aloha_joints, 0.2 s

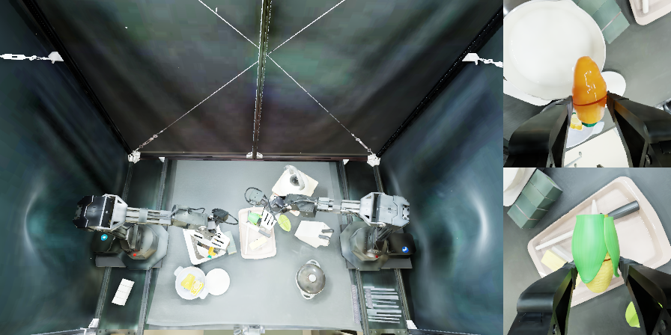R joints -16 8 19 14 39 3, 83 -24 106, -3 44 -90, 88 -41 -23, 40. L joints 2 -7 33 -14 60 -58, -39 164 117, -21 -10 -97, -40 -90 18, 31. Camera -248 43 1250, 45 -2 -89, 0 -100 3
[0.042, -0.127, 0.574, -0.241, 1.041, -1.004, 0.52, -0.277, 0.139, 0.331, 0.252, 0.674, 0.060, 0.68]

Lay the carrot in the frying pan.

[0.105, -0.094, 0.641, -0.255, 0.958, -0.951, 0.41, -0.212, 0.108, 0.360, 0.228, 0.577, 0.285, 0.57]
